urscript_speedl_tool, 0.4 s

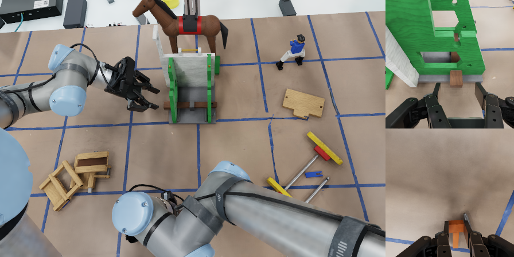R -82 769 54, 17 98 4, -22 0 98, 25. L -163 720 430, 71 70 -1, -1 -1 -100, 56. Camera 791, -5 91 40, 100 5 0

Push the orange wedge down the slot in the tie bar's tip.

speedl(in_tool([-0.008, 0.001, -0.051, 0.00, 0.00, 0.00]), a=5) # right
rq_move(255) # right
speedl(in_tool([0.000, 0.000, 0.000, 0.00, 0.00, 0.00]), a=5) # left
rq_move(92) # left
